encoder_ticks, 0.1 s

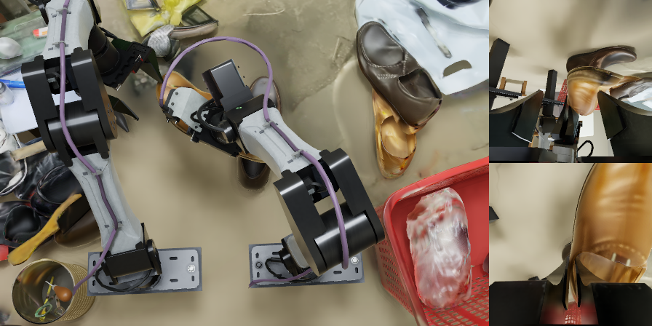R joints 26 86 42 -25 -19 -39, 237 1 208, 16 44 -89, 93 -37 -1, 8. L joints 11 128 96 -75 13 -46, 335 146 223, -24 -28 -93, 84 -54 -5, 86. Camera -80 -31 1245, 26 -1 -97, -5 -100 0
2339,3029,2522,1766,1830,1599,8,2168,3505,3138,1194,2201,1528,86

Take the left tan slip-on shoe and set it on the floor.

2339,3029,2522,1766,1830,1599,0,2130,3511,3165,1141,2257,1480,87
